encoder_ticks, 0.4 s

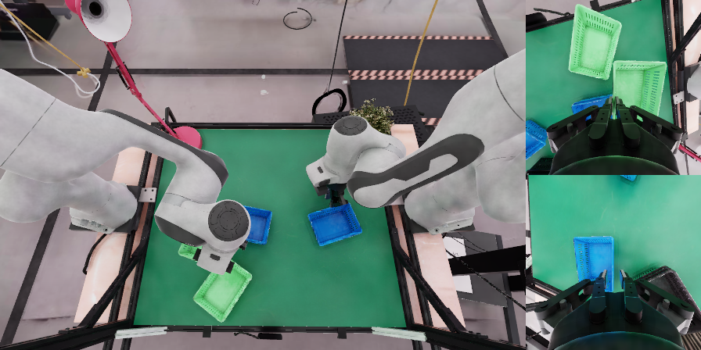R joints -17 -5 9 -161 25 148 -90, 9 -198 112, -21 -7 -97, 93 29 -22, 25. L joints -5 1 -10 -141 1 131 46, -132 136 167, 6 18 -98, 33 92 19, 6. Camera -256 13 922, 40 1 -92, 0 -100 -1
1859,1990,2147,217,2334,3735,1029,25,1994,2064,1934,449,2057,3535,2571,6

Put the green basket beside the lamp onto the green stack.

1859,1990,2147,217,2334,3735,1029,26,1904,2229,1873,659,2108,3461,2530,0
